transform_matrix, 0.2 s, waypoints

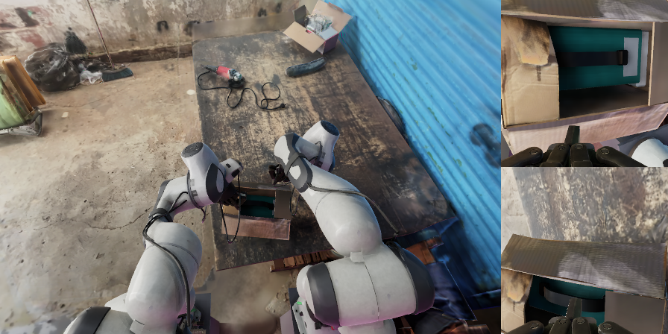R 432 -136 289, 2 39 -92, -12 -91 -39, 0. L 330 15 289, -8 -35 -93, -15 -92 36, 0. Camera -99 -1 1202, 55 -4 -83, -6 -100 1
right matrix: 0.993 -0.117 0.019 0.432 -0.115 -0.913 0.391 -0.136 -0.028 -0.391 -0.920 0.289; gripper: 0.000
left matrix: 0.986 -0.149 -0.079 0.330 -0.168 -0.923 -0.347 0.015 -0.021 0.356 -0.934 0.289; gripper: 0.000

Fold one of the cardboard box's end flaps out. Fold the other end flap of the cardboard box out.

right matrix: 0.990 -0.132 0.052 0.404 -0.141 -0.926 0.349 -0.106 0.002 -0.353 -0.936 0.267
left matrix: 0.989 -0.140 -0.052 0.347 -0.150 -0.924 -0.352 -0.026 0.001 0.356 -0.935 0.268
